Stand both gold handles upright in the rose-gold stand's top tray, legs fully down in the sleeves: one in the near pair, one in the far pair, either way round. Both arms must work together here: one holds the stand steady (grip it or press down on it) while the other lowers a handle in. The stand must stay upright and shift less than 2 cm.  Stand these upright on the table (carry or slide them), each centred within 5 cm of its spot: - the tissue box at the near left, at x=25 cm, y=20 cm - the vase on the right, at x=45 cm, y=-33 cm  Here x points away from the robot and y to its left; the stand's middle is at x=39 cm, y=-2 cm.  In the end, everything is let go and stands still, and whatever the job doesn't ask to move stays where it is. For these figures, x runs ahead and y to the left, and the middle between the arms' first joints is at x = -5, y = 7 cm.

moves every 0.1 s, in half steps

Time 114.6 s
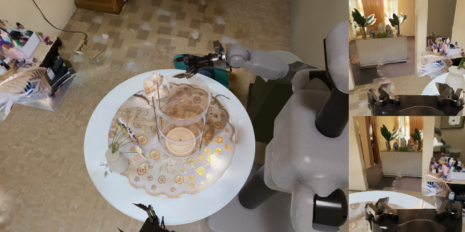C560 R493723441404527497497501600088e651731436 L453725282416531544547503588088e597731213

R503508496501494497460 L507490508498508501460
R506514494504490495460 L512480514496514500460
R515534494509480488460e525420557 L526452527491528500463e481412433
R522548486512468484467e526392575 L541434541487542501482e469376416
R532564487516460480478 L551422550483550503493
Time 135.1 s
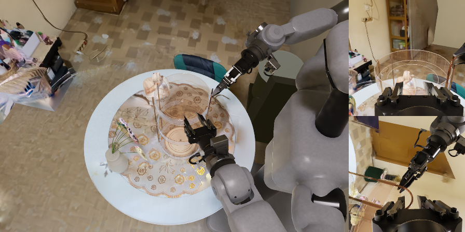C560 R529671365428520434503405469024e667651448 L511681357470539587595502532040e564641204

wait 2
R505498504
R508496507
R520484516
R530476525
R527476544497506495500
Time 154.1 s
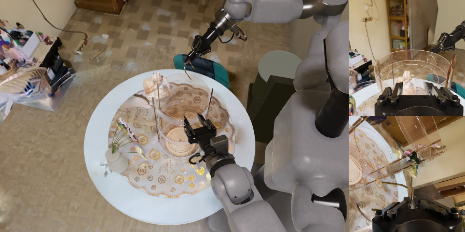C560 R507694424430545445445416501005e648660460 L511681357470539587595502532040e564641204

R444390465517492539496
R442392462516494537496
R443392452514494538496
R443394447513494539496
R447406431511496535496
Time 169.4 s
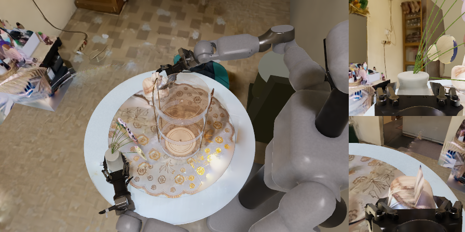C560 R471757446420557482472492596088e621701462 L432748348467503594595501533067e539733247

R506506503 L500496500
R505498502 L500492500
R505492502 L503484510500506500490
R503488501 L506476519501510502490
R500488500 L511472540501520502490
R497488499 L517472555503530501490
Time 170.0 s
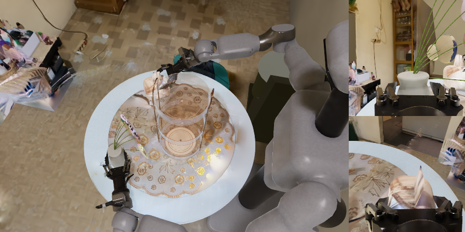C560 R472757447421559482472492596088e621700462 L435746354479504598598500521067e535731251

R496488497 L523478554504530503490
R496490497 L528488546504526503490
R496490497e498486505 L522508527501516502490
R496488497e498484505 L511518515501510502490
R496490497 L502512503
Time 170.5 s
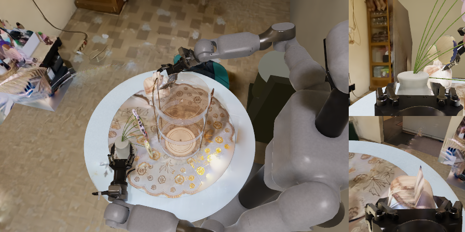C560 R472757447422559482472492596088e621698462 L442748362497503600600501503067e527727262

R496490497 L495506503
R497492499 L497504499
R498494501
R498496501
hold
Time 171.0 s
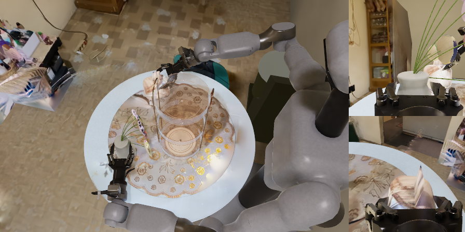C560 R472756447421559482472492596088e621698462 L441748363497502600600502503067e527726264

hold
hold
hold
R503498501 L499502498499500498514
R506496499 L500502500499500498511
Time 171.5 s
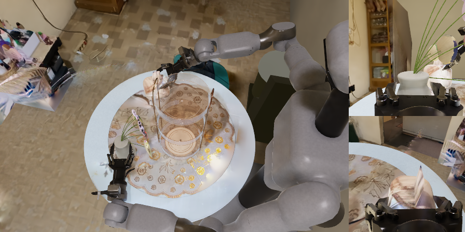C560 R472756447421558482472492596088e622697463 L441748363497502600600501503072e526726264

R519492494500496500490 L500502500500500500510
R532490487500492500490
R556490478500486500490
R574490468500480500490
R594496463499474498490
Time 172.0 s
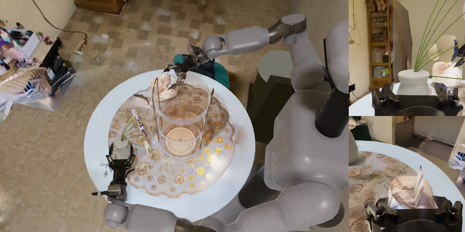C560 R485752442423558472460492591088e630687464 L441749362497502600600501503078e526726264

R605502457499470498490 Le499494489
R610510455501470497490 Le498494488
R609510448501470497490
R607508445501472497490 L498498492
R607508445500472496490 L498498485
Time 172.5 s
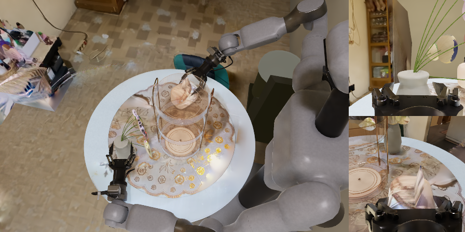C560 R511752430433558453438491578088e641666463 L441748362497502600600501503078e526725263

R606508440498472497490 L501500465
R604508440499474498490 L502500451
R604510435501476497490 L500500427
R602508432501476497490 L501498412
R594506422498476497490e498442485 L518496401493500499500
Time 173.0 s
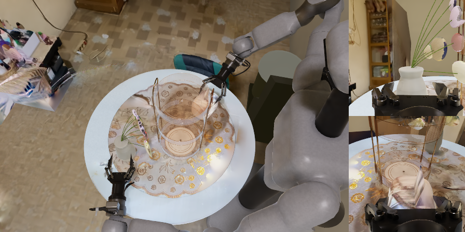C560 R537752414446558439421491561088e645650459 L442748346497504600600501503078e529724253

R586504415498478497490e492450486 L536492397485504502500
R573504404499478498490 L565484404477510504500e543464373
R563502396499480498490 L583478415470512503500e548446368
R549502388499484498490 L600482425465516503500
R538502384499486498490 L607482433465516503500
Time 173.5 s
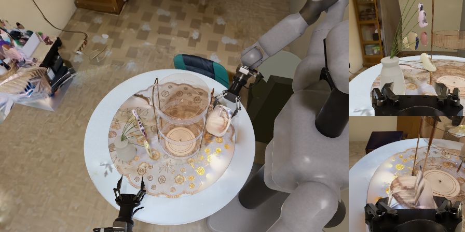C560 R552753390457559432412491547088e644645457 L459744322504528596600504494078e541714225

R523500377497488499490 L610482438470514500500
R510498375497490499490 L613484439475512500500
R501496375497492499490 L618488445479510500500
R496496378497492499490 L619486447481508499500
R485494380497492499490 L622486452485506497500
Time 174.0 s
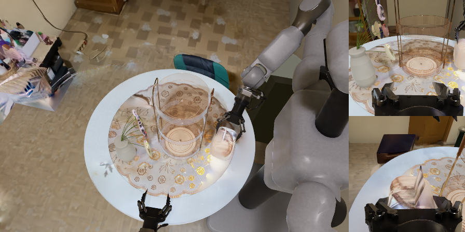C560 R552754360463560429409493541088e640664462 L486740306510548587599504486078e559696204

R476494383498494501490 L621488455487504498500
R462492386497496504490 L621492458489504497500
R455492390497496502490 L619492459491502496500
R442492400 L615494463494500494500
R434496406498496501490e405662441 L616498465493500492500
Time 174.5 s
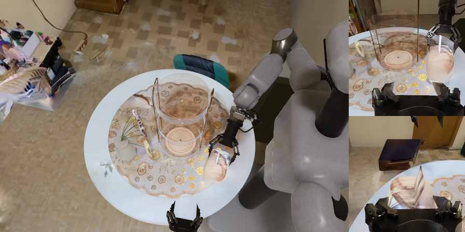C560 R542753335464559427408492539088e627704460 L509736295511556582599505484078e577668194

R433504418e401626438 L582512502494494494500
R436506423 L546522541497488495500
R449516442 L536530560499488494500
R460518454e417504482 L531532559499488494500
R475522473e440490495 L526538554502492495500
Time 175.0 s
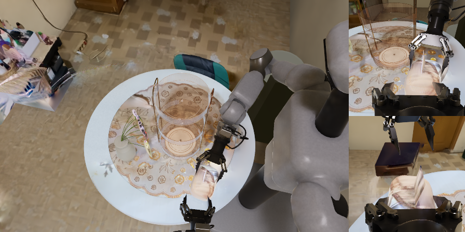C560 R528755318465558426408492538088e604723449 L520741303504560580600504491078e582658194

R485516481 L525544548502494495500
R494510490 L519546533501494493500
R496506493 L514544522503498494500
R498504497e478476510 L509532509503498494500
Re474468515 L505522502502496495500
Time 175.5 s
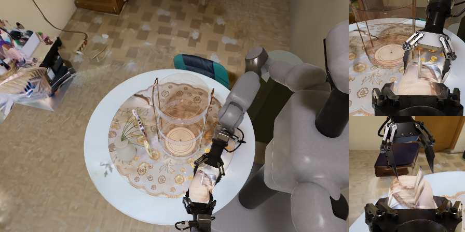C560 R526757315465558426408492538088e598721449 L523750311504560580600504492078e578666194

R501504502 L504512500502496495500
L507508501502496495500
L506504499502498495500
L508504498502498495500
L506504499
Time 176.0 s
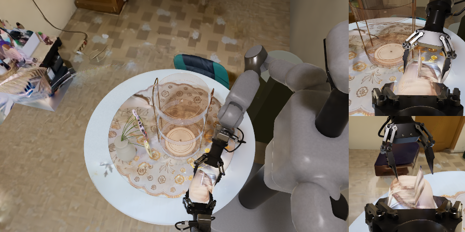C560 R526757315465558426408492537088e597719450 L523751311504560580600503492078e577666194

L503504498
hold
hold
hold
hold
